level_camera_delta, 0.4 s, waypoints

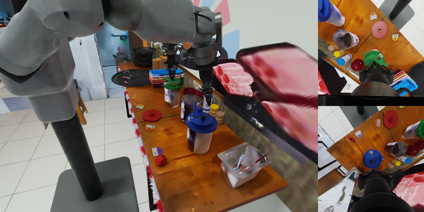R 206 341 556, 25 96 7, 24 -13 96, 0. L 85 389 965, 9 99 14, -87 1 50, 15. Camera 590, 0 53 85, 100 1 0

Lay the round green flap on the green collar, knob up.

R500500500 L500509501500500500485
